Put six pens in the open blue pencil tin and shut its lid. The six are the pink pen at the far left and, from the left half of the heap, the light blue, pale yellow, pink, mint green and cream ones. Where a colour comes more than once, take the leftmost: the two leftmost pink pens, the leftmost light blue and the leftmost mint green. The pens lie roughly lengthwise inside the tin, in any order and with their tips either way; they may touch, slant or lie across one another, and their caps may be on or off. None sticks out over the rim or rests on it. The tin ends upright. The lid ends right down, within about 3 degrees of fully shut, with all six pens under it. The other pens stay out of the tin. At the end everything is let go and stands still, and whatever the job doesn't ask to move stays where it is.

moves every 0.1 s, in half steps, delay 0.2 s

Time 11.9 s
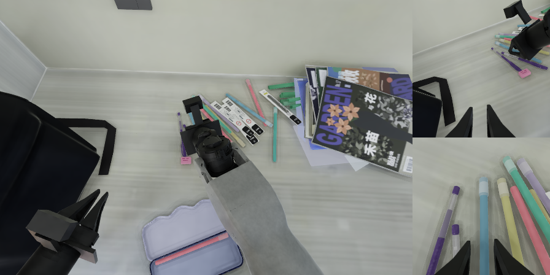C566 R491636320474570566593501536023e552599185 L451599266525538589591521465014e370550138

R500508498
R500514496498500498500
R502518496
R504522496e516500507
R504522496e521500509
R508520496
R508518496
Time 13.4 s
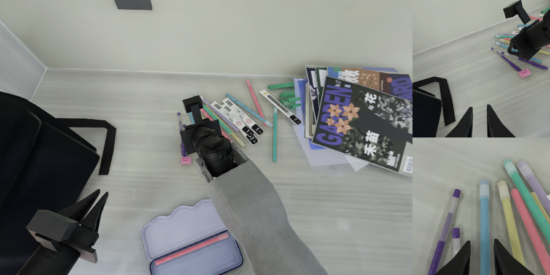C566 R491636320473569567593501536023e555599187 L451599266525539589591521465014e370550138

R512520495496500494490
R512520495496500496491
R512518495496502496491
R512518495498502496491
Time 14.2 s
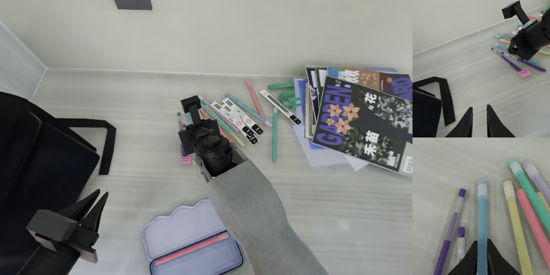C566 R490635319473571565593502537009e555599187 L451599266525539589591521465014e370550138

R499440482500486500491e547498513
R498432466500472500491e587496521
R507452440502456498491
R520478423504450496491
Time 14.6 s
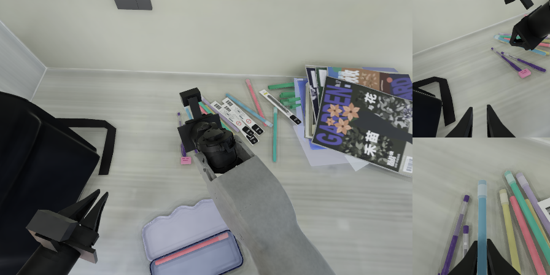C566 R489625316469571563591502542009e559599187 L451599266525539589591521465014e370550138

R517500403502444496491e667468515
R508506385502438496491e673454521
R503504374502432498491e674442529
R509498371502426498491e670430537
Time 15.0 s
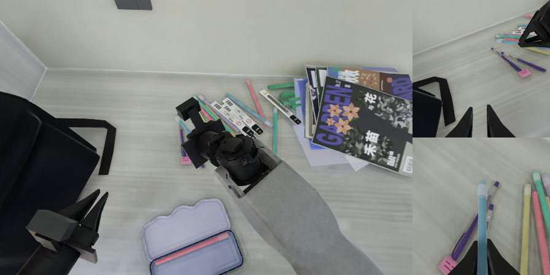C566 R489622302452571551573501568009e584596191 L451599266525539589591521465014e370550138

R513500363502422498491e662422541
R516502359502420498491e649418544
R516504357502420498491e629420543
R519504363502424498491e606426542
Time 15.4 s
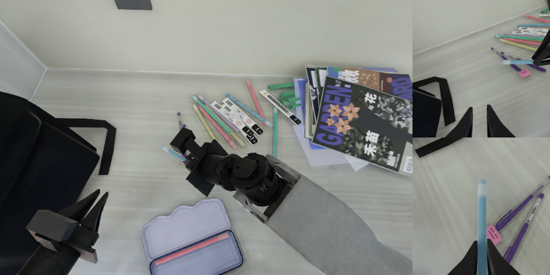C566 R487621283435570530544502590009e604587195 L451599266525539589591521465014e370550138

R519500379504430498491e578436540
R517496407504442498491
R508498425504450500491
R496500420504448502491
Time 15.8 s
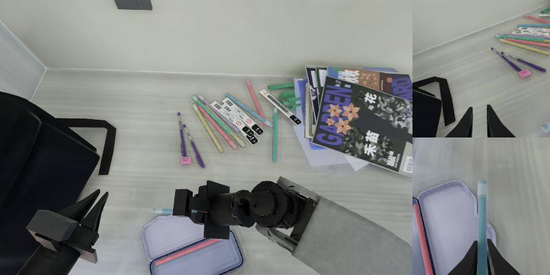C566 R489624255430571496497503600009e620577201 L451599266525539589591521465014e370550138

R496514424502458500491
R499524436502470500491
R498526458502486502491
R498524472
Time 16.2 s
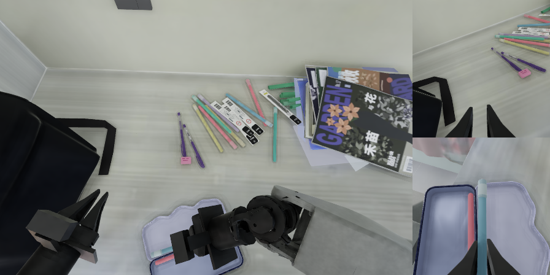C566 R488626240433570476467501594009e622573205 L451599266525539589591521465014e370550138

R499516484
R498508492
hold
hold
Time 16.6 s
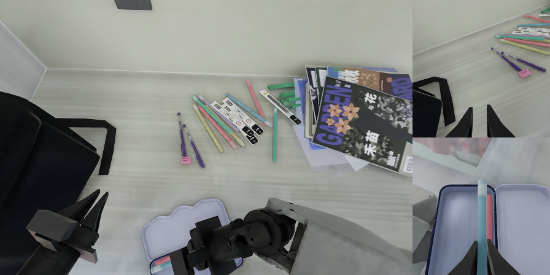C566 R488628236433570474465501594009e622574204 L451599266525539589591521465014e370550138

hold
R506510502502504500491
R514518501502506500491
R512524497
R510526497
R502514502500502498514
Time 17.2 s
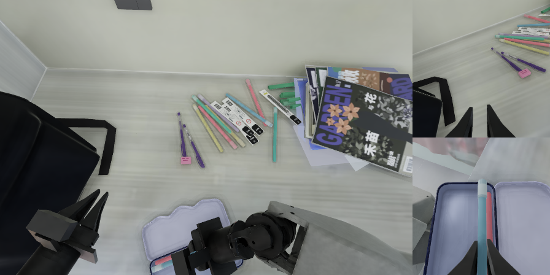C566 R489631236433570476467500594009e623574203 L451599266525539589591521465014e370550138

R500504500500500500505
hold
hold
hold
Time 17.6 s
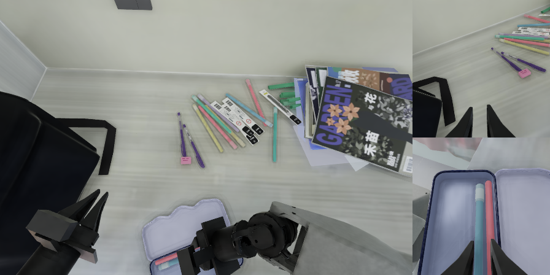C566 R490633237433570477468500595014e623574202 L451599266525539589591521465014e370550138

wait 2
R500474500500502500500
R500448502500504500500
R505434526500526500500
R519438557500548498500
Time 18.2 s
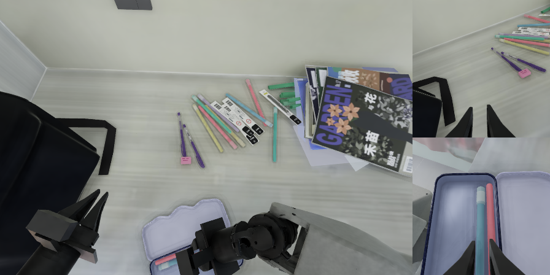C566 R490630236433570477468500595014e624574201 L451599266525539589591521465014e370550138

R532468572500554498514
R534496566498552498514
R532514570496554498509e489528441
R530512570496554500500e477534441
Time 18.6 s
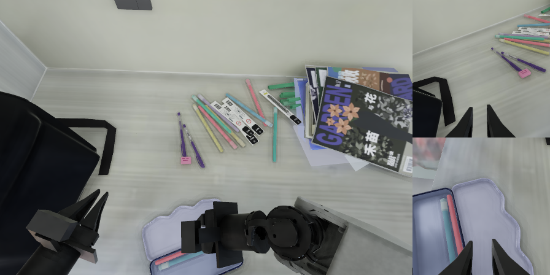C566 R493619250429570501499498600023e626573196 L451599266525539589591521465014e370550138

R528510575496554500500
R520508571496552502500
R518508573496552502500
R520508573496554502500
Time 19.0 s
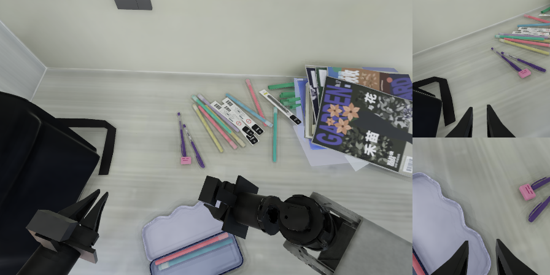C566 R501620268435571528538498592027e622579186 L451599266525539589591521465014e370550138

R520506575496554502500
R516506573496552502500
R510514574496552502500
R506518576496554504500e387546492
